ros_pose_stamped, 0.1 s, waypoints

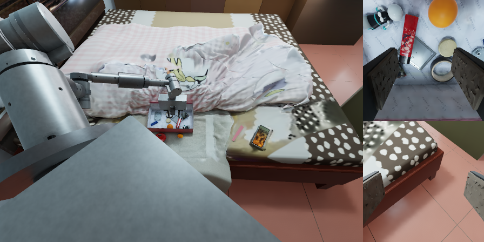R 729 -409 272, 74 -1 -68, -1 -100 0, 78. L 526 520 105, 7 5 -100, -64 77 -1, 52. Base. Head 42 53. Camera 68 41 914, 45 41 -80, 67 -74 0
right_pose: {position: {x: 0.7289, y: -0.4086, z: 0.2718}, orientation: {x: 0.916, y: -0.007, z: 0.402, w: 0.001}}
right_gripper: {position: 0.0779}
left_pose: {position: {x: 0.5260, y: 0.5205, z: 0.1049}, orientation: {x: -0.340, y: 0.939, z: 0.013, w: 0.044}}
left_gripper: {position: 0.0520}
base: {forward: 0.0000, left: 0.0000, turn_left: 0.000}
head: {pan: 0.729, tilt: 0.924}

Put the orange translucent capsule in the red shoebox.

right_pose: {position: {x: 0.7287, y: -0.4089, z: 0.2717}, orientation: {x: 0.916, y: -0.007, z: 0.401, w: 0.000}}
left_pose: {position: {x: 0.5160, y: 0.5008, z: 0.1138}, orientation: {x: -0.342, y: 0.937, z: 0.024, w: 0.065}}
left_gripper: {position: 0.0482}
head: {pan: 0.728, tilt: 0.924}
